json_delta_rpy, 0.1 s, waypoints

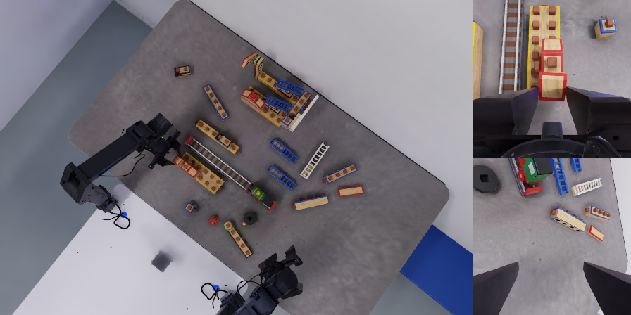R 271 -329 183, 65 7 -76, 74 -31 60, 76. L 296 180 119, -1 -50 -87, -100 1 0, 31. Camera 296 -116 1526, 10 9 -99, 61 -79 -1

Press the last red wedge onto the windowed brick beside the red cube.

{"right": {"position": {"x": 0.1, "y": 0.2, "z": 0.3}, "rotation": {"roll": 0.2, "pitch": 0.5, "yaw": 0.5}}, "left": {"position": {"x": -0.2, "y": -0.1, "z": 1.4}, "rotation": {"roll": 0.0, "pitch": 0.3, "yaw": 0.7}, "grip": 0.00}}
